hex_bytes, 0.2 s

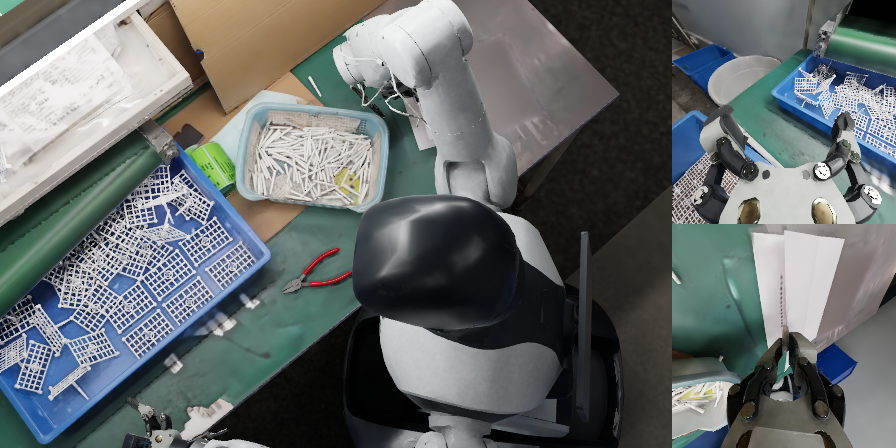R 157 1618 737, 42 90 13, 86 -44 27, 8. L -377 1491 37, -94 24 24, 24 -3 97, 120. Camera 1694, 0 96 27, 100 0 0

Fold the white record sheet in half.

8047AF8468F47FC7FAFFF800800800800800800000
